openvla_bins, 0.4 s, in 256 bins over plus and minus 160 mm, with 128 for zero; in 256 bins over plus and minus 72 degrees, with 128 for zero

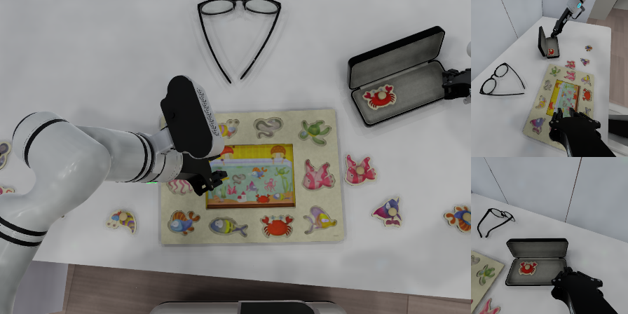R 356 -133 854, -16 -31 94, 94 -35 4, 4. L -32 13 788, 43 7 90, 33 92 -23, 26. Camera 852, -4 -23 -97

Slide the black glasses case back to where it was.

145 147 128 139 124 128 0 128 128 128 128 128 128 101
